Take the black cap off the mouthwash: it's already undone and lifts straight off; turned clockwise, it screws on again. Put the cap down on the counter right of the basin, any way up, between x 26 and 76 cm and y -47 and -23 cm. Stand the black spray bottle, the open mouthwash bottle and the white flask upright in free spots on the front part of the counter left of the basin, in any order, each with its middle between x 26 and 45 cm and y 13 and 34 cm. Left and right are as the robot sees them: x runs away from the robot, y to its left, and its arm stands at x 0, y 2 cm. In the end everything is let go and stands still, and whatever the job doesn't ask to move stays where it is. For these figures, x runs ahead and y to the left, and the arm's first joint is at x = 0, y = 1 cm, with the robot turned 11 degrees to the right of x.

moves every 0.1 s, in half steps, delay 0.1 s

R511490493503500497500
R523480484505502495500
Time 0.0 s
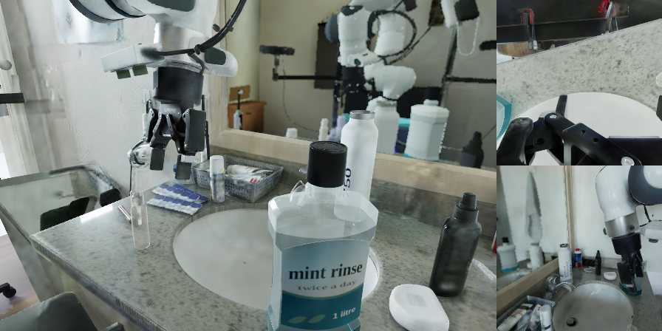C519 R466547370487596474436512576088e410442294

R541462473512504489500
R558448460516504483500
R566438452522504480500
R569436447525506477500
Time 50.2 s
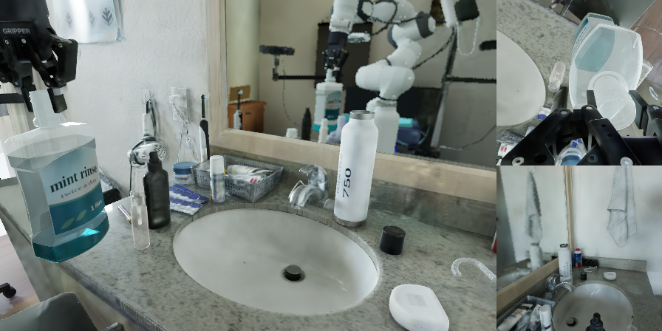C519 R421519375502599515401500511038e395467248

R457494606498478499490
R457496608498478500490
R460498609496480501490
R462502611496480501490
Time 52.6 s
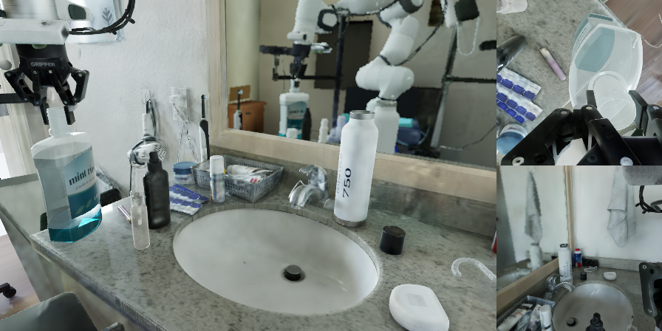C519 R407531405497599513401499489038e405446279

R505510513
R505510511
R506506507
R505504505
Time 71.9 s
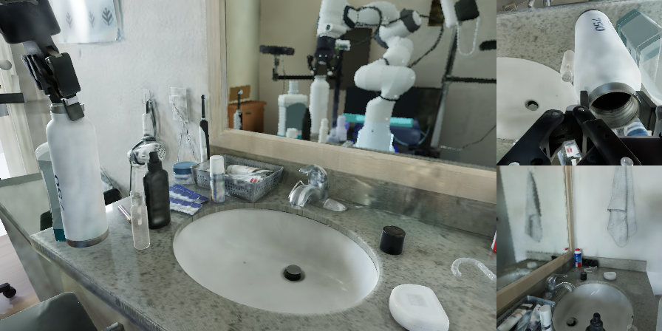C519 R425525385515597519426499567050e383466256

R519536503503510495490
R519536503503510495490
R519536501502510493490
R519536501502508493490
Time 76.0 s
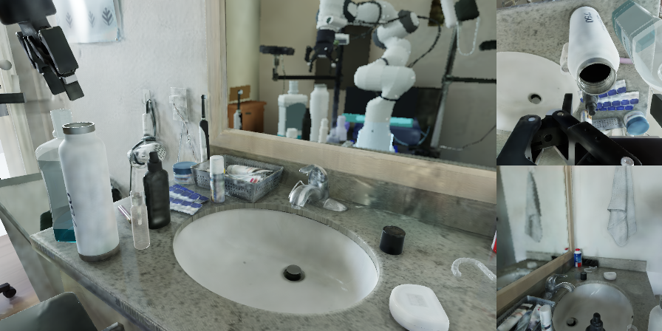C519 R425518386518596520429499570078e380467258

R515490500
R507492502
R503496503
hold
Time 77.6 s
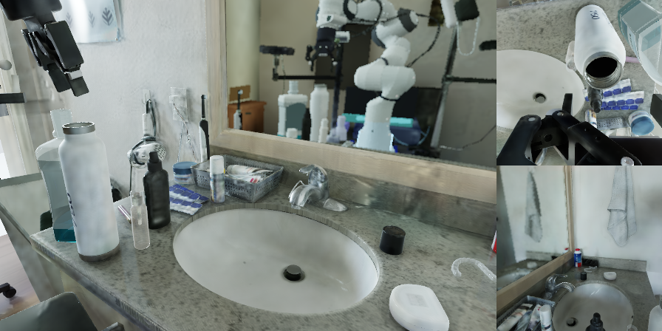C519 R427516386519597518429501570078e380466259

hold
hold
hold
hold
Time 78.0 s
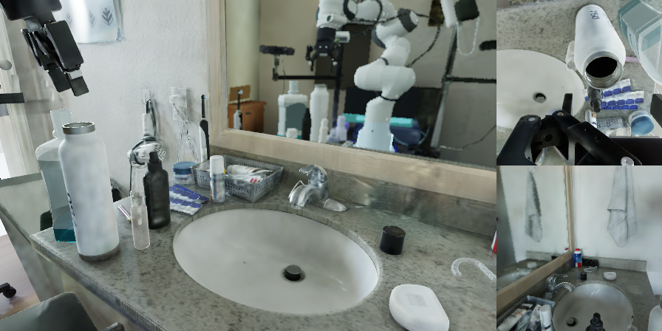C519 R427516386519597518429501570078e380466259

done
